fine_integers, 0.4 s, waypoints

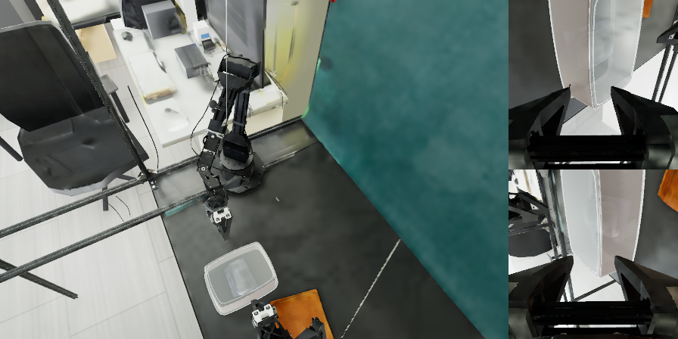R -169 -46 120, 5 85 -53, -2 -53 -85, 43. L -160 193 122, -5 -72 -69, -2 -69 72, 43. Camera -240 -164 951, 26 52 -82, 89 -45 0
-16937,-4570,12027,-21265,515,-382,4309,-16048,19262,12238,23328,-503,-427,4330

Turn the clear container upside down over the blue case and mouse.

done
